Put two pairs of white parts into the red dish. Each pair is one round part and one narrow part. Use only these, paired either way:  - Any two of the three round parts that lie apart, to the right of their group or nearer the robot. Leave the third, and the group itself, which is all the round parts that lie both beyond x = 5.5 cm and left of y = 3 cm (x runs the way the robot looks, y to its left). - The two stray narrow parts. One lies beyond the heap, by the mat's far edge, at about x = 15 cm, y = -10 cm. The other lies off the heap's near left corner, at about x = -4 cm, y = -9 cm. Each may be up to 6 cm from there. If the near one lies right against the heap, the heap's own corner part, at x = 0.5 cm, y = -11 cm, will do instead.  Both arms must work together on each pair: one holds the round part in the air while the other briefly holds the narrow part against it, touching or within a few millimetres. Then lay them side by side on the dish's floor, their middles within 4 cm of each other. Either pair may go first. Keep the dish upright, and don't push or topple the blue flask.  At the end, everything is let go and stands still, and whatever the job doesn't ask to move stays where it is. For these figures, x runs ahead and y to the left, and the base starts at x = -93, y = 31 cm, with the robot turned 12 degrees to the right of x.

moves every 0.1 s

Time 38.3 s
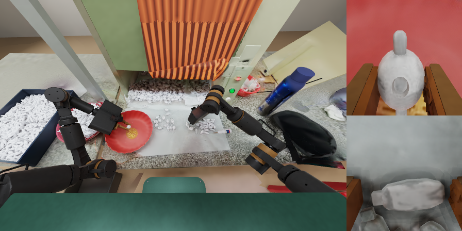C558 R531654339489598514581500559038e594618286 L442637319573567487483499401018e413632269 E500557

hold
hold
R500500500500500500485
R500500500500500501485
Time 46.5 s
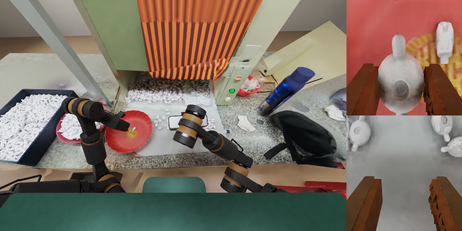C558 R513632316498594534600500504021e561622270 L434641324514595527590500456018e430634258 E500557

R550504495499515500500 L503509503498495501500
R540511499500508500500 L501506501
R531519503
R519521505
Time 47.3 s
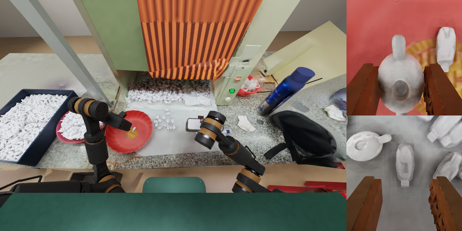C558 R530643318501594533600501493021e575630265 L434643325512596527591500459018e431634258 E500557

hold
hold
hold
R499509500 L501510502
R498517501 L502520505500501500500
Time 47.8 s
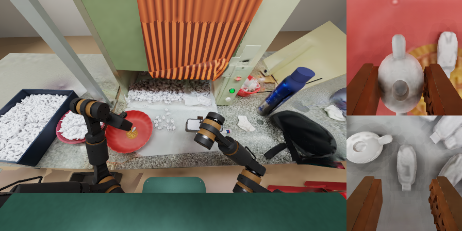C558 R530645319501594533600501494021e575631265 L435644325512595527591500459018e431635257 E500557

R500518502 L501520503
R501516503 L500516502
R501512503 L501512502
R501509502 L501509501
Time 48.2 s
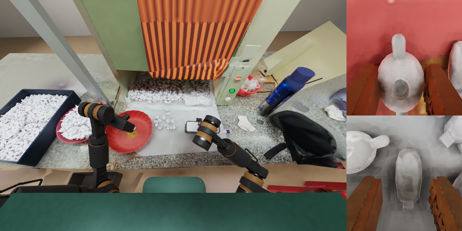C558 R530652320501594533600501494021e578633262 L435651327513596527591500458018e429637253 E500557

R501507502 L500505501
R500506502
R500504501
hold
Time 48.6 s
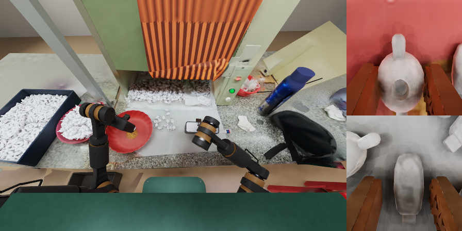C558 R530654321502594533600501494021e579633262 L435652327513596526591500458018e429637252 E500557

hold
hold
R500500500500500500487 L500500500500500500514
R500500500500500500487 L500500500500500500506
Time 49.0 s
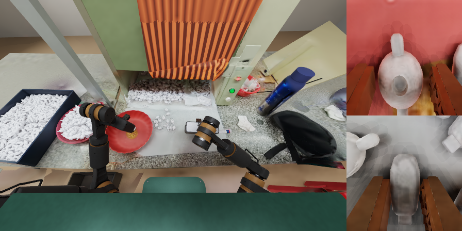C558 R530654321502594533600500494012e579633262 L435652327513596526591500458025e429637252 E500557

R500500500500500500494
hold
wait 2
R500500500500500500504
L500496499
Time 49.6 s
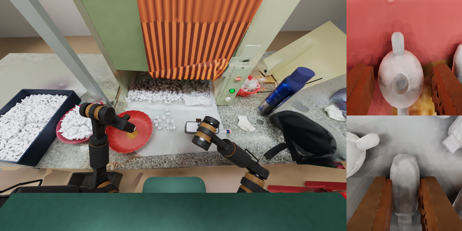C558 R530654321502594533600500494011e579633262 L435652327512596526591500458024e429637253 E500557

L500492499
R500492500 L500481500
R500484500 L500471500
R503471501 L512459500501502500505
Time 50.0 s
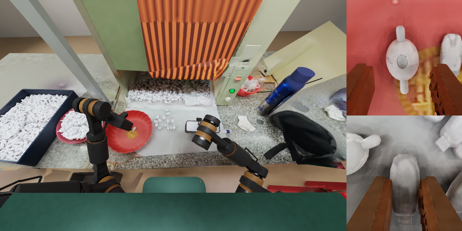C558 R531649320503594533600500493011e578632264 L435643326512596525591500458026e432634258 E500557

R507463502 L523450500501504500505
R519466505504495501500 L543465501501513499500
R532471508508491501500 L560483501502520499500
R544482509511488501500 L566496499501524500500
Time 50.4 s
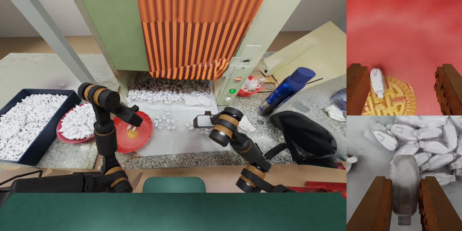C558 R540636323498591541600501504011e584631268 L455631326518595524580500440029e441626265 E500557

R548489510512486501500 L567501498500528500500
R542494508509489500500 L566502498500530499500
R534496506507493501500 L566501498501530499500
R525497504505496501500e525505489 L566501499501529499500
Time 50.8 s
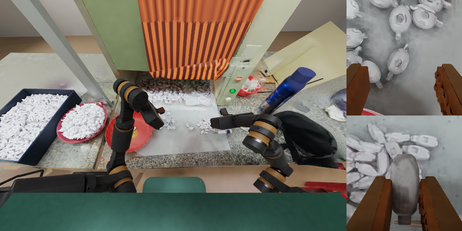C557 R560629324489585551598501519011e607629264 L488629322528595514546499411029e451617263 E500557

R519498503503497500500 L566501499500528499500
R509499501 L562501499500523500500
R503500500 L558501499501518500500
L548508499500511500500
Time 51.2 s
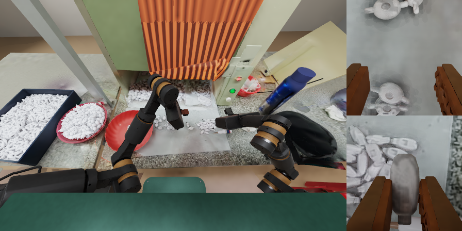C558 R560633327489584553598501520011e607634263 L510634325532595504515499401029e453614270 E500557

L539515500500506500500e504491507
L525519500e498499505
L511520501
L506516501
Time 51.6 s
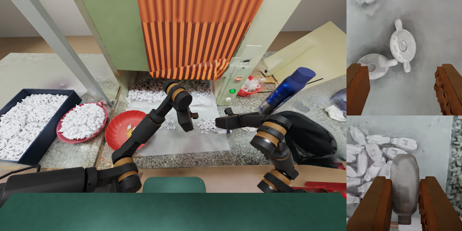C557 R563629325488584553598501521011e611630262 L523636322533594503512499401029e457608269 E500557

L504513500
L502506500
hold
hold
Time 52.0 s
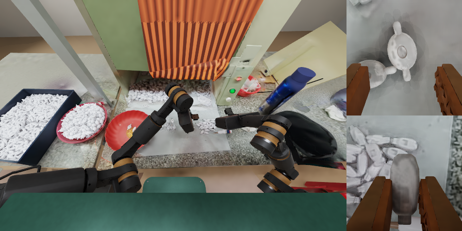C557 R563629325488584553598501521011e611630262 L524639322532595503512499401029e457609268 E500557

hold
L503508500500496500500
L506516501500493500500
L505518500500495500500
L504516500
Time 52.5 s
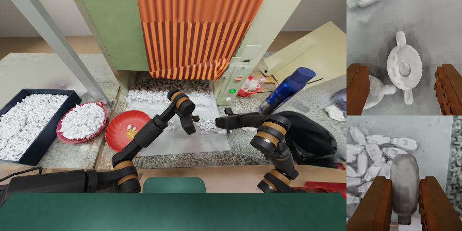C557 R563629325488584553598501521011e611630262 L526644323532594506519500402029e457611266 E500557

L504512500
L503509500
L502507500
L502506500
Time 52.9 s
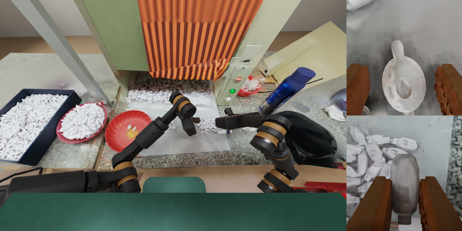C557 R563629325488584553598501521011e611630262 L528649323532594506519500402029e457611266 E500557

L501503500
hold
hold
hold
L500500500500499500483
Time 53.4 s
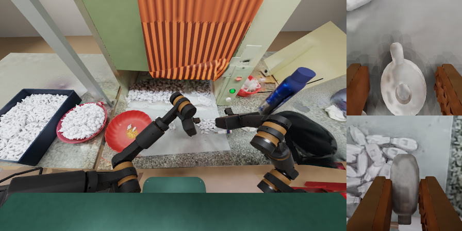C557 R563629325488584553598501521011e611630262 L528649323532594506519500402029e457611266 E500557

L500500500500499500483
L500500500499500500491
L500500500500500500494
L500500500500500500494
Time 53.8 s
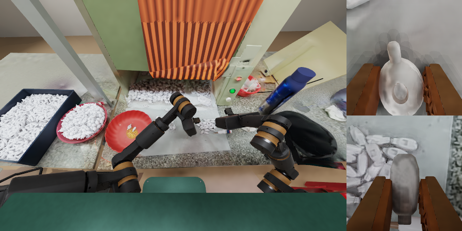C557 R563629325488584553598501521011e610630262 L528649323532595506520499402018e457611266 E500557

L500501499500500500494
R490500498 L499490500500500500504
R479500497 L499480500
R461500494501495500500 L493465500
R447500492503490501500 L486454499501500499500
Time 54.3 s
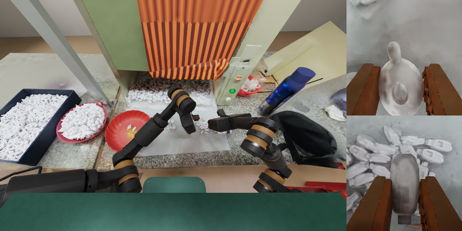C558 R551633325488584553597500523011e601634264 L522646325531595505519499402018e454613270 E500557

R437501491504487502500 L466463498501503494500
R434501490505485502500 L447477497502506491500
R432501489505482502500 L438494496502507489500e460532497
R432501489505481502500 L437501495501509488500e456532495
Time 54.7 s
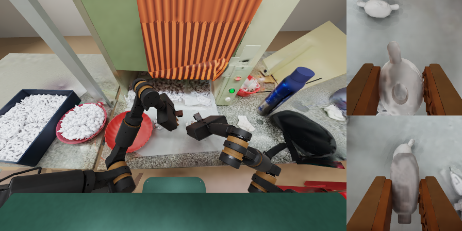C558 R519633321470579554588501547011e591633265 L500634323546589503508500400018e443622269 E500557

R433501489505481503500e480498499 L433504495500509487500
R433501489505480504500e482498500 L434503495500509486500
R433501489505480504500 L434503496500508487500
R433501490505481504500 L435503496500508487500
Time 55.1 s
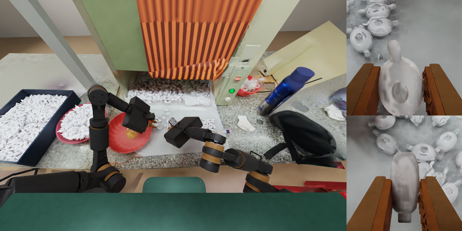C558 R490634316450572548570501572011e583631266 L473635320563578495493499400018e426631267 E500557

R433501490504483504500 L436502496499508488500
R434500490503485504500 L437502496499507489500
R439500494503488503500e479480522 L448501498499504493500e462504503
R443500498502490503500e479476525 L458502499499502496500e467503503
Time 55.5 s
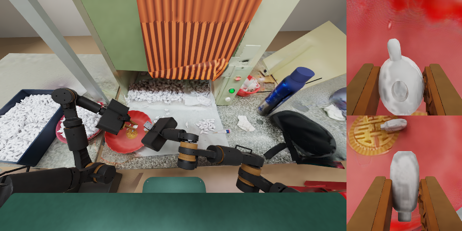C558 R465634313438567540555501584011e575626271 L451635319572568488484499401018e412634268 E500557

R458500505501495501500 L470501499
R470500508 L478501499
R480499508 L490500500
R486499507e492488510 L497500500
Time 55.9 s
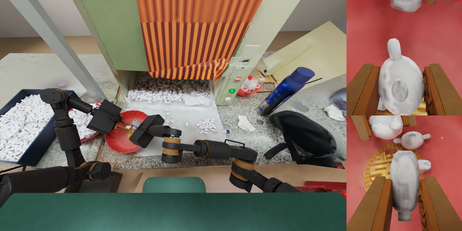C558 R451634316435567537551501586011e566620276 L441636318573567487483499401018e406634268 E500557

R493500504e498492508
R499499502
hold
hold
R497501500
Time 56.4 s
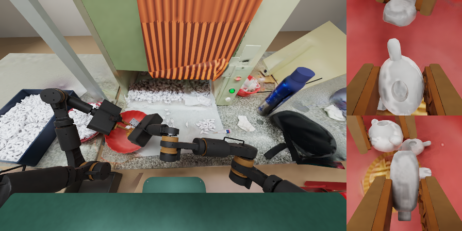C558 R449634316436567537551501586011e566618278 L441636318573567487483499401018e406634269 E500557

R494502501
R495502501
R496501500
hold
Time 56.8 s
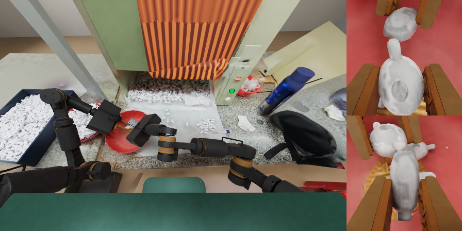C558 R448635317436567537551501586011e564617277 L441636318573567487483499401018e405634269 E500557

hold
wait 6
R501503498500500499500 L491500501
R503506495499500498500 L482500502
R498511494496500492500 L477501503
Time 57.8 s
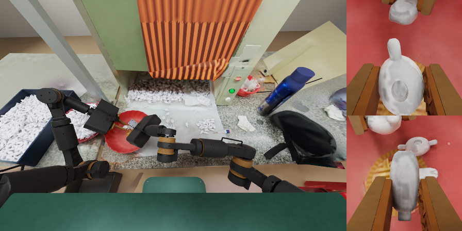C558 R448635316436568537551500586011e564617277 L438636318573567487483499402018e404634269 E500557

R492514494493499487500 L476501503
R490514495491499484500 L480500502
R492516496489500481500 L484500502
R494514497491500484500 L491500501
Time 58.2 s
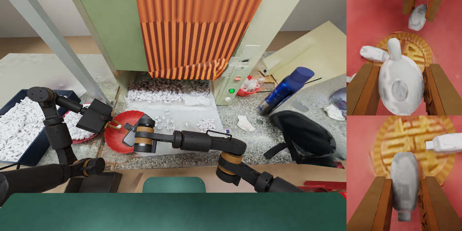C558 R445644313455586526550500586011e549606279 L430636319573567487483500402018e398633270 E500557

R495512498494500488500 L497500500
R498513499497500493500
R498511499
R500511500
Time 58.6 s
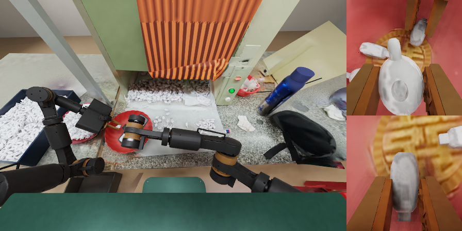C558 R444649313465591521550500586011e542599277 L429636319573567487483499401018e398633270 E500557

R501509500
R501505500
Re497501496
hold
